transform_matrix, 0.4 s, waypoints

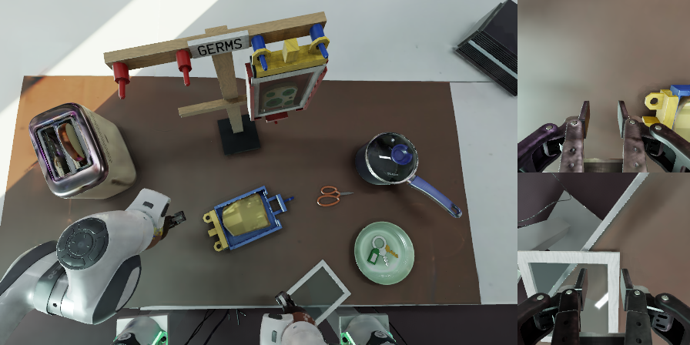R 175 -110 55, -7 -7 -100, 78 61 -9, 36. L 416 250 93, 0 0 -100, 39 -92 0, 36. Camera 470 4 763, 15 -2 -99, 0 -100 2
right matrix: -0.617 0.784 -0.066 0.175 0.787 0.614 -0.066 -0.110 -0.011 -0.092 -0.996 0.055; gripper: 0.036
left matrix: 0.920 0.392 -0.001 0.416 0.392 -0.920 0.005 0.250 0.001 -0.005 -1.000 0.093; gripper: 0.036

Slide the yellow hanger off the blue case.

right matrix: -0.615 0.787 -0.058 0.184 0.789 0.613 -0.046 -0.102 0.000 -0.074 -0.997 0.066
left matrix: 0.920 0.392 0.000 0.416 0.392 -0.920 0.005 0.250 0.002 -0.005 -1.000 0.093; gripper: 0.035
